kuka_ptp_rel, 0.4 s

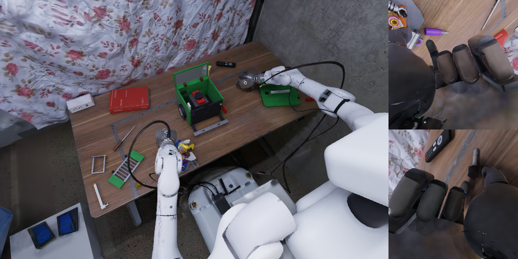R joints -17 -45 -44 -58 -130 22 -27, 720 -378 22, 77 -45 -45, -47 -88 9, 33, tips -64 -140 232, -63 -183 231, -25 -142 141, -5 -144 132, 11 -151 128. L joints 80 47 -10 -137 56 -2 -47, 429 261 131, 1 16 -99, 100 5 2, 27, tips -70 146 215, -70 184 219, -35 149 126, -22 154 116, -3 163 109. Camera 30 341 963, 46 -23 -86, -45 -89 0

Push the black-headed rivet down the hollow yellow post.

R: PTP_REL {A1 2.51, A2 2.92, A3 -0.98, A4 6.69, A5 -1.74, A6 -2.42, A7 -2.62}
R: GRIP(35.7)
L: GRIP(29.4)
